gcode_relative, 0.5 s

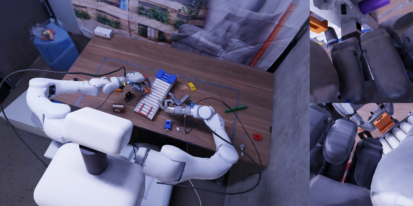R 505 -58 133, 66 74 11, 69 -66 29, 64, tips -58 -127 242, -54 -203 242, -19 -135 144, 4 -133 146, 21 -137 140. L 543 80 96, 11 -27 -96, 97 -16 16, 44, tips -85 139 217, -84 193 218, -35 142 113, -14 142 110, 7 145 107. Camera -170 -242 1221, 48 18 -86, 34 -94 0

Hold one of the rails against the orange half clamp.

T1 G91 G1 X0.0 Y0.0 Z0.0 A0.0 B0.0 C0.0 S65.8
T2 G91 G1 X-2.1 Y4.4 Z17.8 A0.0 B0.0 C0.0 S47.4
